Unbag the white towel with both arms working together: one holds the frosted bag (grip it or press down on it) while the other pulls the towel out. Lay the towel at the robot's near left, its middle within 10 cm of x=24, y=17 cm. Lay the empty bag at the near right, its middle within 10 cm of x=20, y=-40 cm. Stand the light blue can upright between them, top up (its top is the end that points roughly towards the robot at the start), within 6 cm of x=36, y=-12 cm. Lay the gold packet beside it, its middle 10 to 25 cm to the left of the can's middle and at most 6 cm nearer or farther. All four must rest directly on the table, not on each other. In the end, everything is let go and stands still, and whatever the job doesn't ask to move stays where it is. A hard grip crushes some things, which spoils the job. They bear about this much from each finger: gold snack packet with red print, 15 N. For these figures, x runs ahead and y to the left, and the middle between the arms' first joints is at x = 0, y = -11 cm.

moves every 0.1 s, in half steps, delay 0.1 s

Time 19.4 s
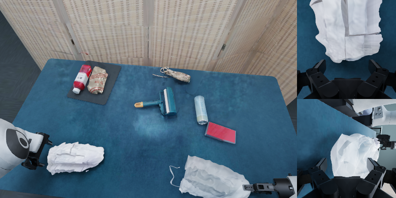C558 R597702265410544504456410501080e592572261 L383701298510599499491499400085e419549241

R500496504
R502498504
R500498502
hold
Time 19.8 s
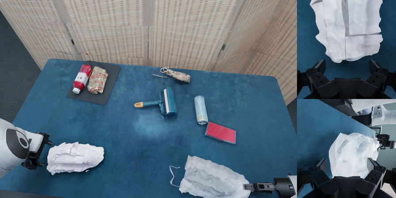C558 R597701266410544504456410501080e591571261 L383701298510599499492499400085e419549240

R534478502502498500500 L498472500
R570454504 L494448500
R569438516510484497500 L490424501
R556432527518470495500 L488406497
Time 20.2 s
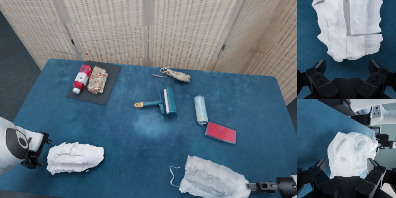C558 R602696267410543504456410499080e591570260 L383697299509600498491499400085e420548236

R526432536524458495500 L490400503
R503434544528452494500 L493400508
R489438549530448494500 L504418526500504500500
R485440549532448494500 L511436541500510502500
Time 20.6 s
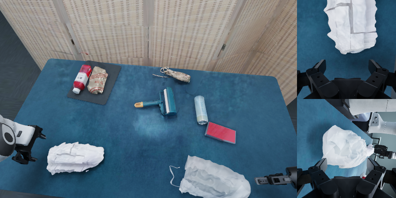C558 R603685274412547490456413477080e586565256 L382683304509600501491502400085e423548226

R485446551532448494500 L517460553500514504500
R487450551532448494500 L522480563498516504500
R489460549532448494500 L524492569496514504500
R489466547532448494500 L523500573496514504500
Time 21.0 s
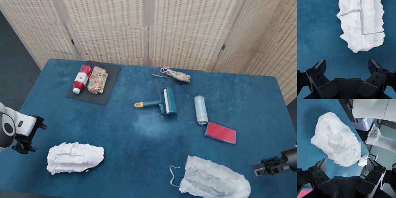C558 R600678281417552478460419457080e580561253 L385679312506600503484504401085e424548225

R491476543532448494500 L521506577496514504500
R495484540532448494500 L519510581496512502500
R497492540532448494500 L517512585498512502500
R499500540532448492500 L516512589500512504500
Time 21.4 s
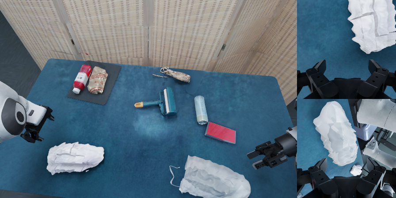C558 R597673287424556467472427438080e576559252 L390678323504600502477503403085e424548232

R499506544533448490500 L516512589500512504500
R497508546533448490500 L516512589500512504500
R497510550533448490500 L518512589500512504500
R497510552534448492500 L516512589500512504500
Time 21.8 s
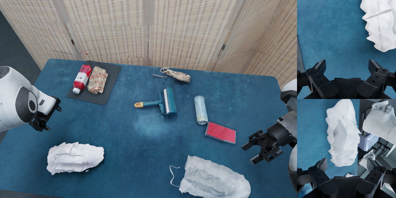C558 R594672294436565459489439422080e572557251 L394679336500600503469503405085e424549243

R497512552536448492500 L516512589500512504500
R495512552536448492500 L516512591500512504500
R495512552536448492500 L516512591500512504500
R493510553534448492500 L516512591502512504500
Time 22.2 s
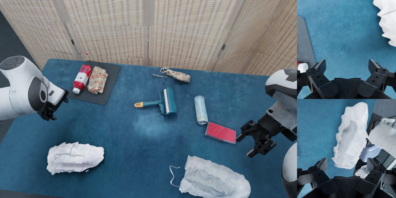C558 R591672301448573456507452413080e568556250 L398679348498600505462503408085e424551251

R493510553534448492500 L516512591502512504500
R491512553534448492500 L514512591500512504500
R491512553536448492500 L514510591500512506500
R489512551536448492500 L512510593500512506500
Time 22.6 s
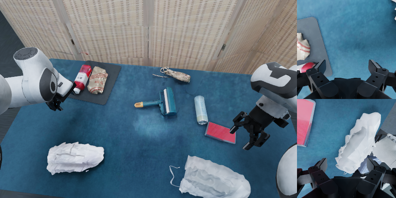C558 R589672308460580456524463410080e566555249 L402679359496600507457504410085e425553259

R487512549534448492500 L512510591500514506500
R487512547534448492500 L510510590501514508500
R485512547534448492500 L510510590499516508500
R485512547534448492500 L508510590499516508500
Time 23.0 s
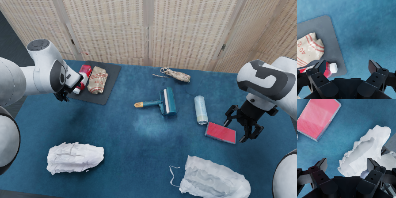C558 R586673315472588461544475414080e563554246 L406680371494599509451505413085e426556267

R485514547534446494500 L508508590499514508500
R485514547534446494500 L508508588497514508500
R485516547534446494500 L507508586497516508500
R485518545534448492500 L507508586497516508500
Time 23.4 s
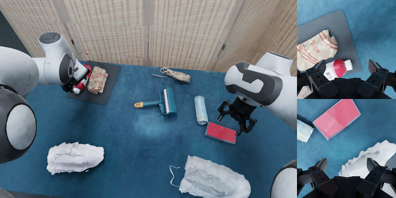C558 R583674322483594469563486424080e561552244 L410680384492599512445506417085e427561275

R483520545534448492500 L507508586497516508500
R481522547534448492500 L508508588495516508500
R479524547534446492500 L508506588495518508500
R479526547534446492500 L506506590495518508500
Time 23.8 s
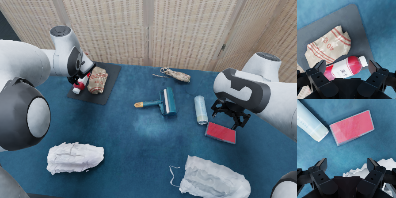C558 R580676329492598481579495439080e559552242 L414681396490598514440505420085e429566282

R479528547534446492500 L506506590497518508500
R479530547532446492500 L504506590497518510500
R477532546532446492500 L506506590497518510500
R477534548532448492500 L506506590497516510500
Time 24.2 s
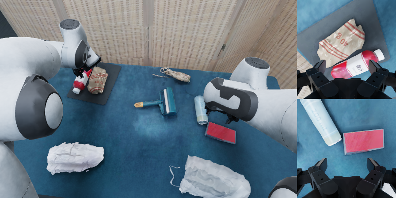C558 R576680337498600497593501462080e558552242 L418681409488598517433505426085e430574290

R479534545530450492500 L505506586497516508500
R481534541528454492500 L501506578497514508500
R484532537524460495500 L496506566497514508500
R490528529516472495500 L489504547495510508500
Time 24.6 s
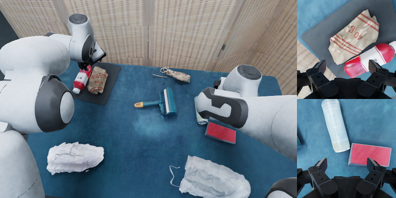C558 R573683341501600509598501481080e557552243 L422682419487597518429504429085e431581296

R490524527514476497500 L488502539494510506500
R490522529514480497500 L488500533494508506500
R490522529514480499500 L488498531494508506500
R490522525512482499500 L488498529494508506500
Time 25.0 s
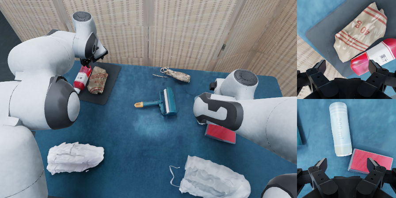C558 R572685343501599514599501490080e557552244 L422682424486597519428503431085e432585299

R491522523512484499500 L488500527496508506500
R491522523510484499500 L488500525496508504500
R493522522510484499500 L487500523494508504500
R495520522510486499500 L487500519494506504500
